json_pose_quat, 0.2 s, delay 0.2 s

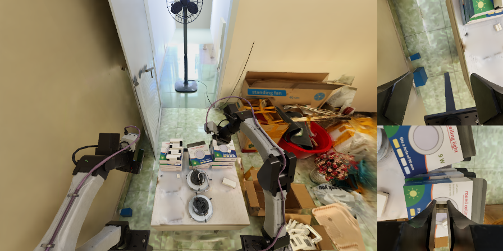R 434 -119 175, 11 53 -84, 99 0 13, 15. L 257 295 224, 61 -13 -78, -24 -97 -2, 85. Camera -77 23 837, 69 3 -72, 4 -100 0
{"right": {"position": [0.434, -0.119, 0.175], "rotation": [0.149, -0.665, -0.692, -0.238], "gripper": 0.015}, "left": {"position": [0.257, 0.295, 0.224], "rotation": [0.031, 0.936, -0.115, 0.331], "gripper": 0.085}}

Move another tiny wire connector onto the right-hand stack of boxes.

{"right": {"position": [0.452, -0.139, 0.161], "rotation": [0.170, -0.658, -0.704, -0.206], "gripper": 0.000}, "left": {"position": [0.251, 0.291, 0.231], "rotation": [0.039, 0.930, -0.120, 0.344], "gripper": 0.086}}
